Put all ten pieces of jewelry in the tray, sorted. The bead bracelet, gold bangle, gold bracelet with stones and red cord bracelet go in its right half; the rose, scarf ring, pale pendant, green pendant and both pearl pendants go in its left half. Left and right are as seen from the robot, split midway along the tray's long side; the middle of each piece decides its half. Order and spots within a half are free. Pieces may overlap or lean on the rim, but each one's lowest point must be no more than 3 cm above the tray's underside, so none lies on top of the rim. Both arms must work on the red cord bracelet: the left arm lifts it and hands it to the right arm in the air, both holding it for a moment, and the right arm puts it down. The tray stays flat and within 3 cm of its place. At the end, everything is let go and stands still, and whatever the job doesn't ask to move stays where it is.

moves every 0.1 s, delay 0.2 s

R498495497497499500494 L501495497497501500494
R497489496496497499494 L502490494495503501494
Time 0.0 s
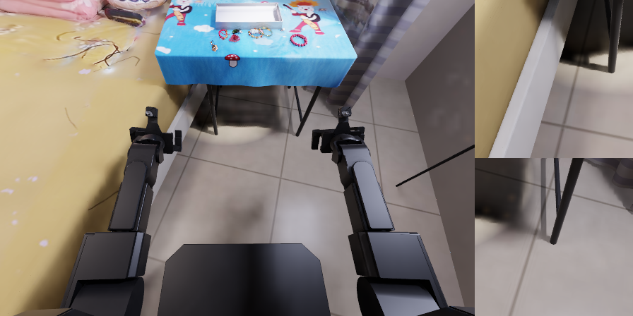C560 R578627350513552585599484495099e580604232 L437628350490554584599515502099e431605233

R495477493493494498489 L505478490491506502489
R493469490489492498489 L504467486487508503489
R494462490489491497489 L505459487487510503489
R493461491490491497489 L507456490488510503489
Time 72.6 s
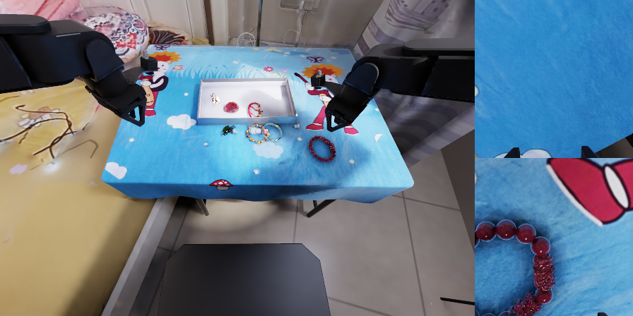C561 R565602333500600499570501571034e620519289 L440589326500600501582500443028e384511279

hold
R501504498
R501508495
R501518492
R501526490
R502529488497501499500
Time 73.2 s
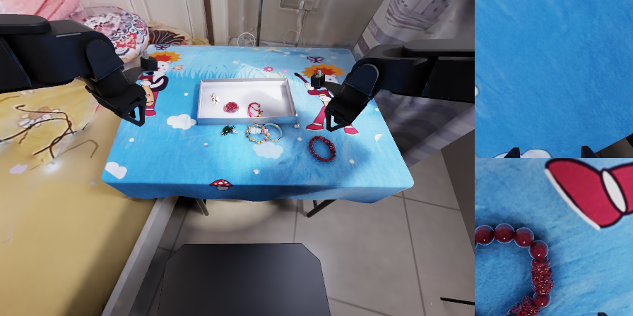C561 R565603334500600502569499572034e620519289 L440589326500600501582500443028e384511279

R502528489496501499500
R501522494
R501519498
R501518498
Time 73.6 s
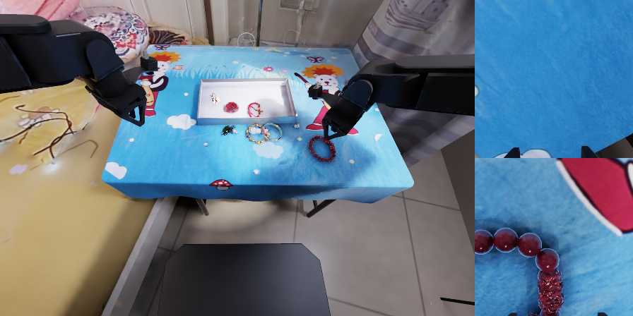C561 R566609331499600501570499572034e619522289 L440589326500600501582500443028e384511279

R500516497
R500515497
R500516497
R501515496
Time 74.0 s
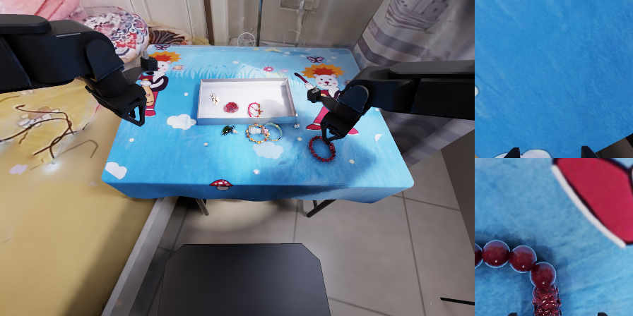C561 R566612332500600501570499572034e619523290 L440589326500600501582500443028e384511279

R501514496
R500514497
R500512497499501499494
R500511496498501499494
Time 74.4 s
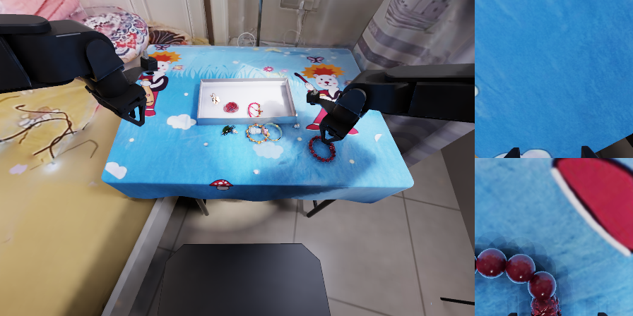C561 R566614332499600502570499571034e618524290 L440589326500600501582500443028e384511279

R500509496498500500489
R499509496498500500489
R500509496498501499489
R501509496498501499489
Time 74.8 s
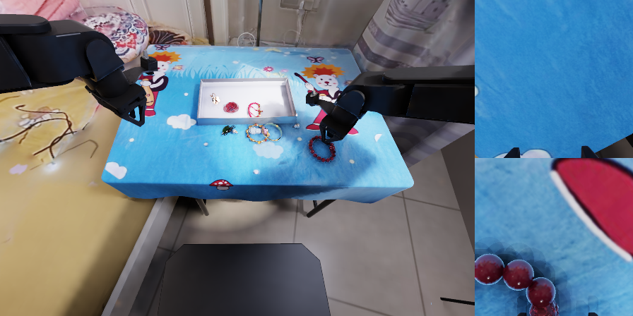C561 R566615332500600502570499572020e618525290 L440589326500600501582500443028e384511279

R499509496498501500491
R499509496498501500493
R500509496498501500494
R500509496498501499495
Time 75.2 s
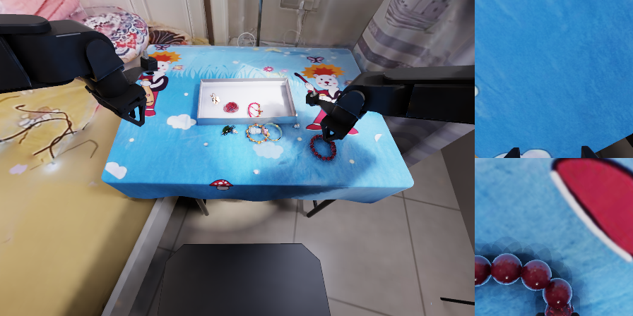C561 R566615332500600502570499572010e618525290 L440589326500600501582500443028e384511279

R500508496498501500495
R499508496498500500504
R500508496
R500509496
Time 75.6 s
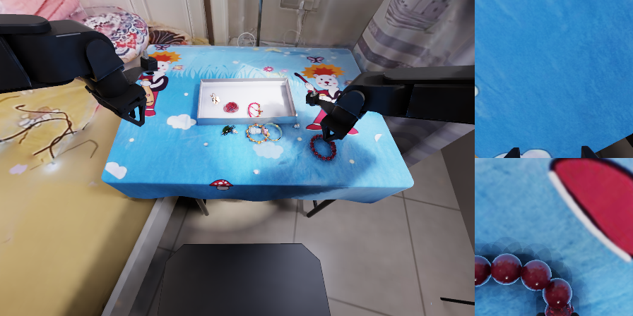C561 R566615332500600502570499571010e618525290 L440589326500600501582500443028e384511279

R500509496
R500508496
R500509496
R500509496
R500508496
R500508496
R500503496
R500498496
R500484497
R499471498
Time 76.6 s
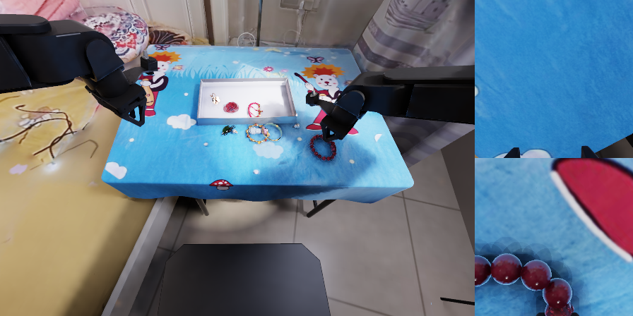C561 R566615331500600501570499572010e619524290 L440589326500600501582500443028e384511279

R497463503
R497464507503501501500
R492473510503501502500
R490479511502500502500
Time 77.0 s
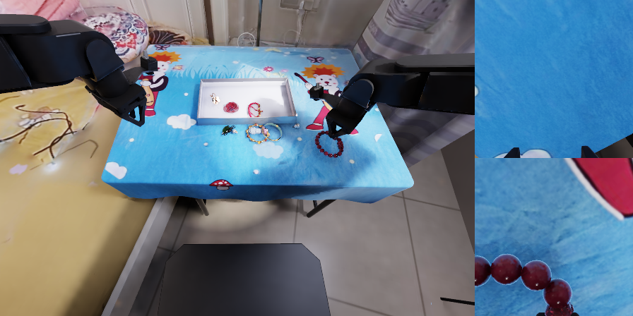C561 R567605331502600500570498572010e620520289 L440589326500600501582500443028e384511279

R487483518502500502500
R484485525503501502500
R478490533504500502500
R478493538503501501500
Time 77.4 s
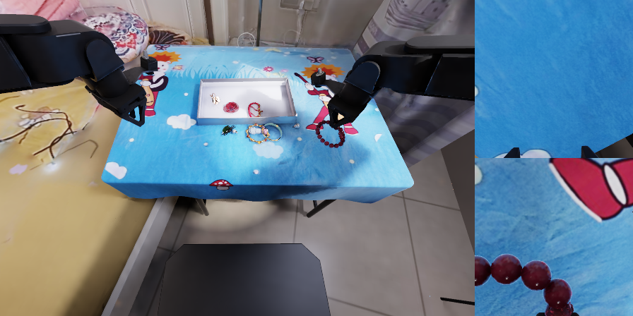C561 R563599335501600502569498572010e618518290 L440589326500600501582500443028e384511279

R487495528
R487495529502502501500
R485496532502502501500
R481497540503503501500
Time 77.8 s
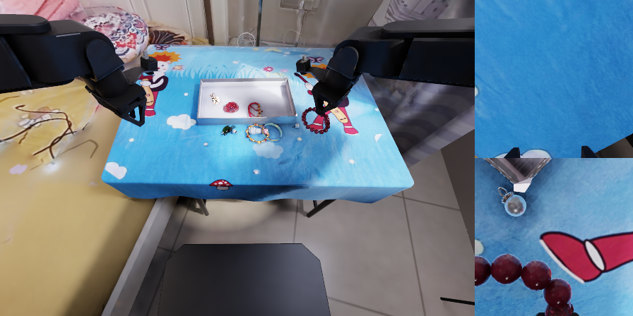C561 R556598344500600504568497573010e610518297 L440589326500600501583500444028e384511279

R475496540503501502500
R478497540502502502500
R481498540502503501500
R488498528501503501500
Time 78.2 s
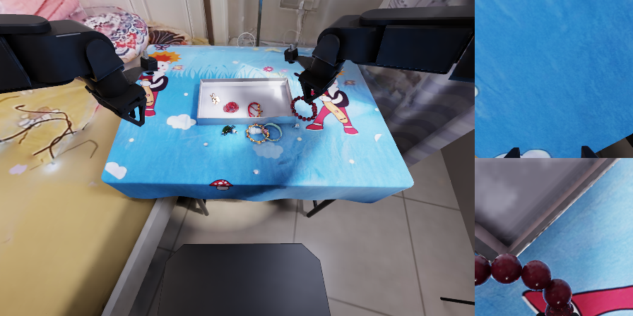C561 R549598357499600507568495573010e601518303 L440589326500600501582500443028e384511279

R487499527501503501500
R484500531502503502500
R485501531502503501500
R482504525
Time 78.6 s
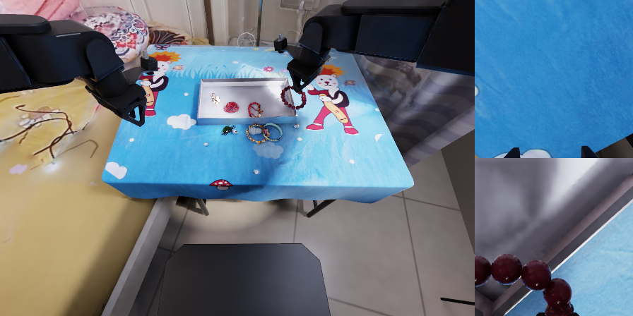C561 R544597366499600509568494573010e593519307 L440589326500600501582500443028e384511279

R486508525501503501500
R489513526502504502500
R489519520502503502500
R494528510
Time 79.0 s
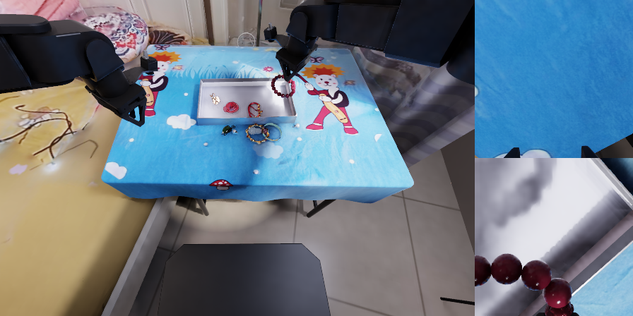C561 R537596378498599513569492572010e580521311 L440589326500600501582500443028e384511279

R498531504
R500524501
R501521499
R500519499
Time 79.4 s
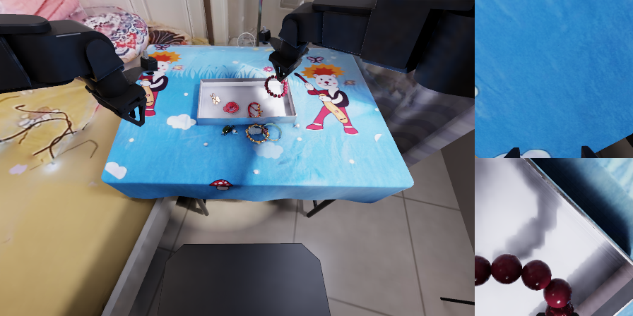C561 R535603381497599514570492571010e574524313 L440589326500600501582500443028e384511279

R499521497
R498521496
R498519495
R499516496
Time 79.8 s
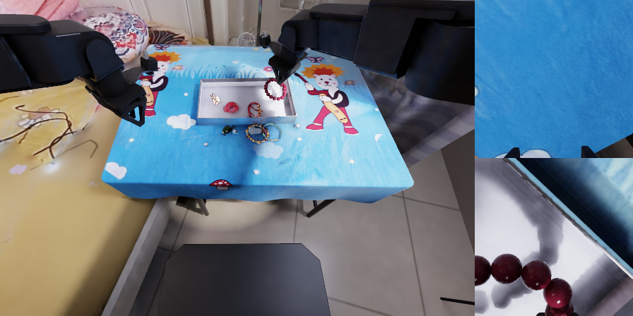C561 R535607382496599515570492571010e572526313 L440589326500600501582500443028e384511279

R500516496
R500517496
R499518495
R499515495498501500514
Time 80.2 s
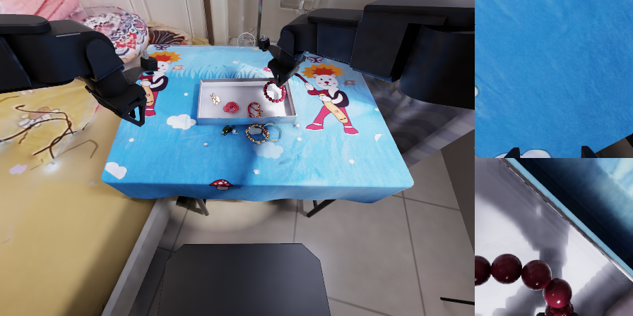C561 R535608382496599515570492571010e571528313 L440589326500600501582500443028e384511279

R499513495498500500513
R499510496498500500510
R499510496
R499510496
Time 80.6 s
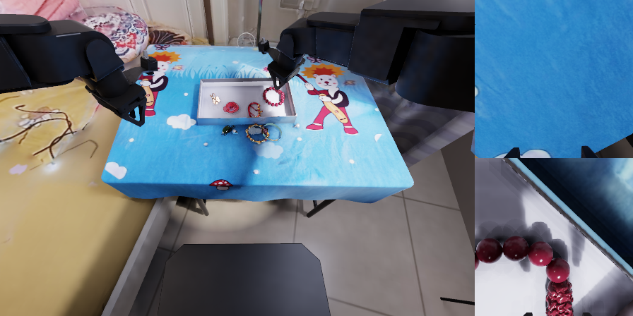C561 R535610382496599515570492571021e570529313 L440589326500600501582500443028e384511279

R498510496
R499510496
R498510496
R499510496
R499510496
R499510496
R499511495
R498510496
R498509496
R499507497
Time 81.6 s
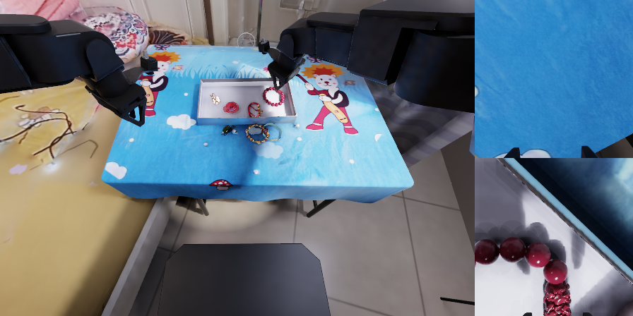C561 R535611382496599514570492571021e570529313 L440589326500600501582500443028e384511279

R500507497
R500507496
R500507496
R500507496
R499507496
R499507496
R500507496
R499507496
R500507496
R499507496
R500507496
R499507496
R500507496
R499507496
R499507496
R499507496
R500501496
R499495496
R500483497
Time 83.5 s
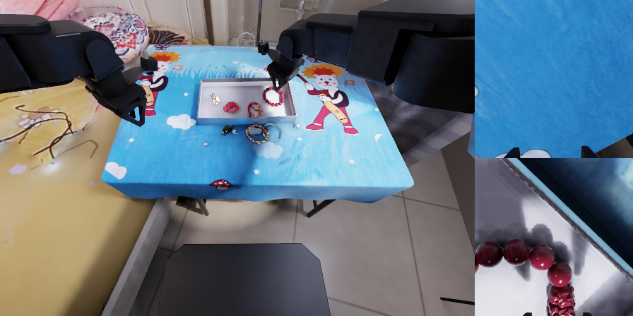C561 R535611382496599514570492571021e570529313 L440589326500600501582500443028e384511279

R498471499
R502466498501501501520
R503463498502501501519
R501471487499501502512
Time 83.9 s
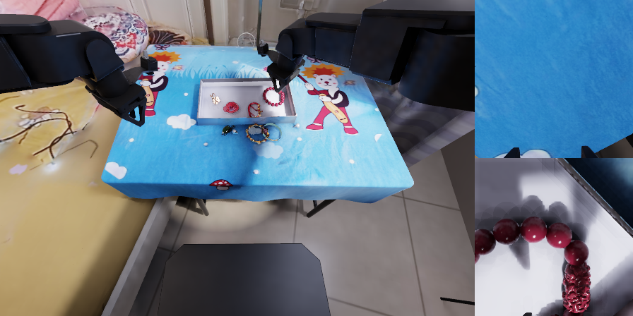C561 R536607380500599512571492570029e574527313 L440589326500600501582500443028e384511279

R502477480498502502500
R503481472497502502500
R505482467497502501500
R506486464498501501500
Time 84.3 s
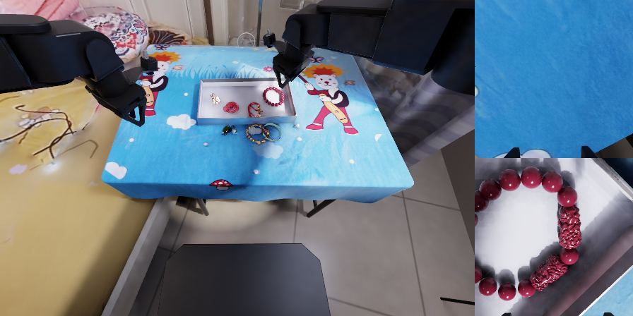C561 R539600373501600508574494567039e583522310 L440589326500600501582500443028e384511279

R505489462498501502500
R503491469
R503493472499500502500
R503495475498501501500
